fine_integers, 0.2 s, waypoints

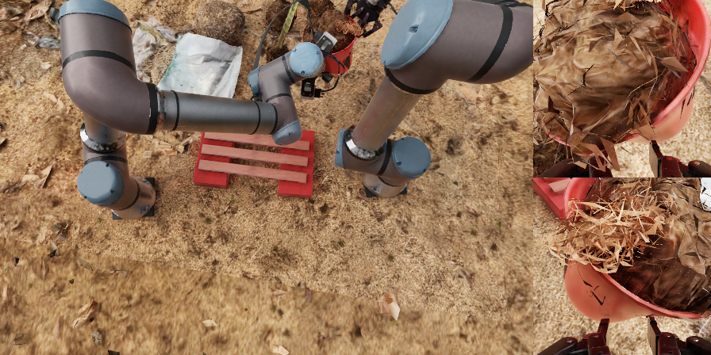R 470 -348 149, -16 45 -88, 76 62 18, 42. L 357 -221 136, 50 -26 -82, -67 -72 -18, 43. Camera -243 -12 978, 27 -2 -96, -9 -100 -1
47043,-34757,14926,-11278,-25051,-5096,4165,35708,-22090,13552,27213,-11490,9121,4255

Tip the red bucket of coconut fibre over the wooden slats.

40029,-28750,15885,-9844,-25648,-1762,4150,27640,-18315,13931,26837,-8056,8482,4192
